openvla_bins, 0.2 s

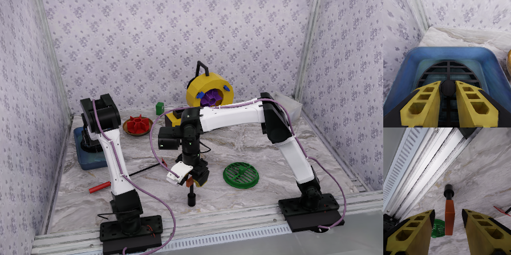R 2 182 1163, 2 81 58, -80 -33 50, 46. L -417 37 1491, -26 1 97, 95 -19 26, 22. Camera 941, 0 -81 -58

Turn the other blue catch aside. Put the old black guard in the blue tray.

127 129 127 128 127 128 3 128 128 128 127 127 127 142
